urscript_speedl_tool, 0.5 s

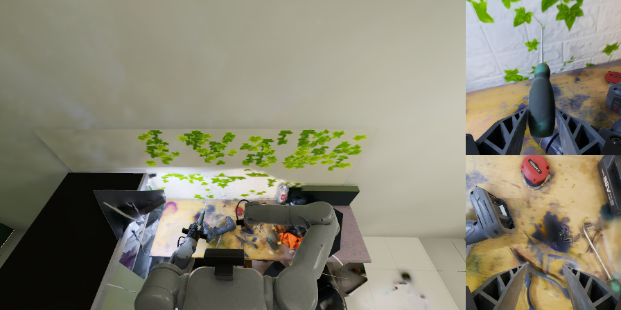R 52 1151 489, -7 98 18, 99 5 13, 36. L -224 1144 502, 14 44 89, 97 13 -21, 28. Camera 1277, -2 74 67, 100 3 0

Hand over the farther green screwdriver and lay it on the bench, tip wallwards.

speedl(in_tool([-0.126, 0.190, 0.037, 0.02, -0.30, -0.81]), a=5) # right
rq_move(140) # right
speedl(in_tool([-0.048, -0.240, -0.008, 0.14, -0.21, -0.24]), a=5) # left
rq_move(255) # left
